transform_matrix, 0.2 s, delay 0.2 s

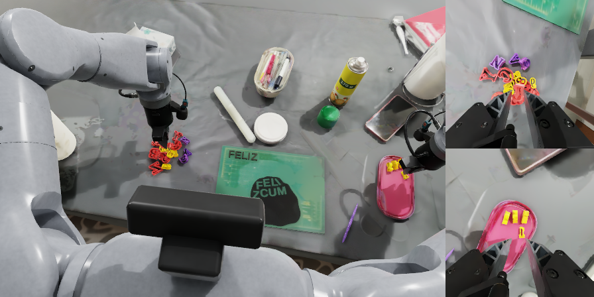R 380 -498 46, -1 -1 -100, 35 -94 0, 24. L 382 186 52, -29 -5 -95, -94 -14 30, 20. Camera 5 -28 864, 42 5 -90, 12 -99 0
right matrix: 0.937 0.350 -0.013 0.380 0.350 -0.937 -0.009 -0.498 -0.016 0.004 -1.000 0.046; gripper: 0.024
left matrix: 0.144 -0.945 -0.294 0.382 -0.990 -0.137 -0.045 0.186 0.003 0.297 -0.955 0.052; gripper: 0.020

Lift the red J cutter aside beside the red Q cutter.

right matrix: 0.886 0.465 0.001 0.383 0.465 -0.886 -0.004 -0.423 -0.001 0.004 -1.000 0.081; gripper: 0.032
left matrix: 0.277 -0.951 -0.139 0.389 -0.961 -0.276 -0.031 0.231 -0.009 0.142 -0.990 0.084; gripper: 0.018
